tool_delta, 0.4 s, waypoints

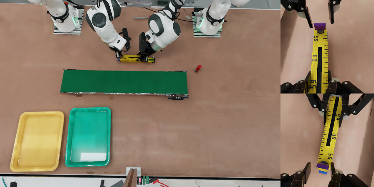R -116 958 593, 20 98 10, 19 7 -98, 43. L -2 1001 590, -58 81 -1, 0 0 100, 35. Camera 1036, 1 95 32, 100 -1 0

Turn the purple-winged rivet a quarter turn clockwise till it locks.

R501502502490477520500 L496500507499499500466
